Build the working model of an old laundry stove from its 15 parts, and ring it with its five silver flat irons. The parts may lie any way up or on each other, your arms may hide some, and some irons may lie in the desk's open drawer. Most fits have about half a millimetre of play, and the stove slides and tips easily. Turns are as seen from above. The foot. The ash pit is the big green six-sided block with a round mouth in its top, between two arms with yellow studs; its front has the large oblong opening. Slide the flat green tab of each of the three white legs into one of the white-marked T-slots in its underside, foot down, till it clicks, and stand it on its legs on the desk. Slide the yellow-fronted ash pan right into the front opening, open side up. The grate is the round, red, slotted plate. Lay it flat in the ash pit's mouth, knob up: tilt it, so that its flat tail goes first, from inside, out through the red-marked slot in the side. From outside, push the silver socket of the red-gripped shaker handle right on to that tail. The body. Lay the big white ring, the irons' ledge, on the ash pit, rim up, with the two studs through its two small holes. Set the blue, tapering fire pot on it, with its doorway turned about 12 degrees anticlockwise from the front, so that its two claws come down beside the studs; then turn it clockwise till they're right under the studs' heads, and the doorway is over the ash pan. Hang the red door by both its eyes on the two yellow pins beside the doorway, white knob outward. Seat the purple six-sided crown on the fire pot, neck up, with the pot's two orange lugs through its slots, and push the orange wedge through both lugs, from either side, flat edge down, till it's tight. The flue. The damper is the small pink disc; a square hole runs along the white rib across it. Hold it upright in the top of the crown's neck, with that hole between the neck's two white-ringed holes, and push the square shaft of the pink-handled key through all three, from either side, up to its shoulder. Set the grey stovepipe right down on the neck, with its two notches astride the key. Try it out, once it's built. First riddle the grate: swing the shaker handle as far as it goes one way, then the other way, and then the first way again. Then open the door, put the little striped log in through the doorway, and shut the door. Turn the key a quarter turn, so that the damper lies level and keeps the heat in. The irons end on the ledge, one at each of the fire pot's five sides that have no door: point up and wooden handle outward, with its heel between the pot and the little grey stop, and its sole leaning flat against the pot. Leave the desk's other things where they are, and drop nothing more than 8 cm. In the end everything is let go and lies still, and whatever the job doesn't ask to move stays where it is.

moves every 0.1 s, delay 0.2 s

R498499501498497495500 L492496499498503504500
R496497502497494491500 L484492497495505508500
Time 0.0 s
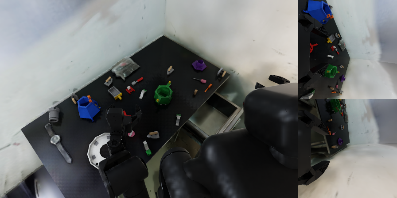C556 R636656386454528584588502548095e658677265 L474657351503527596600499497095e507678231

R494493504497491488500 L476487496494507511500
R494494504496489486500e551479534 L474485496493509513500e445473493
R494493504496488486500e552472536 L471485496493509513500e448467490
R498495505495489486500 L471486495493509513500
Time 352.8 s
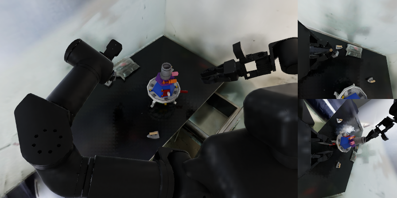C556 R563650381421558518522500597026e688598338 L450654387493585553583535456011e451585275

L506497503500504502490
L506497503500504501490
L507497504500505501490
L504497502500503501490
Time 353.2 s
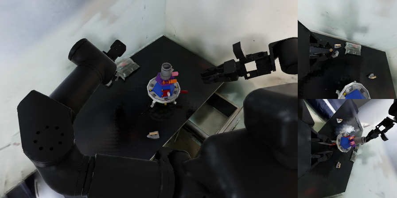C556 R563650381421558518522500597026e688598338 L453654387495585553579536450011e451584276

L501497501
L499497501
L500497502
L500496502
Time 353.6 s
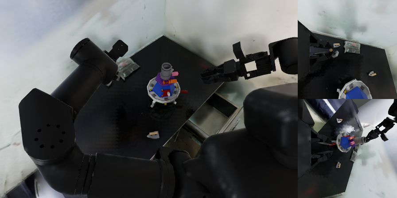C556 R563650381421558518522500597026e688598338 L454655388496585552577536447011e452584277

L499497501
L499497501
L499496502
L499496502
L500496502
L500497501
L500497501
L499497502
L499496502
L510496505500508503490
L520497508498515505490
L526498508497518505490
L524498508497518505490
L524499507497517505490
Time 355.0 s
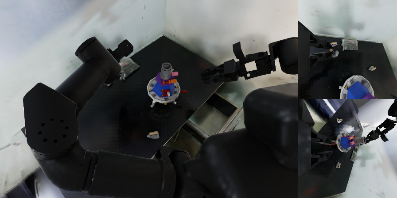C556 R563650381421558518522500598026e688598338 L460654390499586551566538436011e453582279

L523499508497517505490
L523499508497518504490
L523498509496518504490
L522498509496517504490
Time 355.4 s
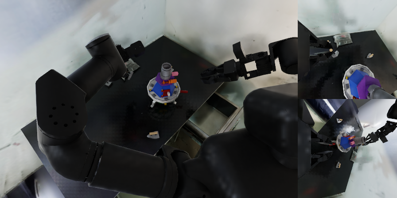C556 R563650381421558518522500598026e688598338 L471654392506589545544538419011e456578283

L523497509497518503490
L523497509497518503490
L523497510497518502490
L524497510496518501490
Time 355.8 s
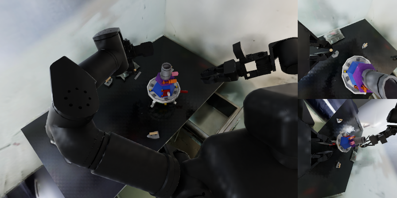C556 R563650381421558518522500598026e688598338 L481655395513592537518534408011e460576290

L523497510496518501490
L524497510497518501490
L524497510497518500490
L524498510497518499490
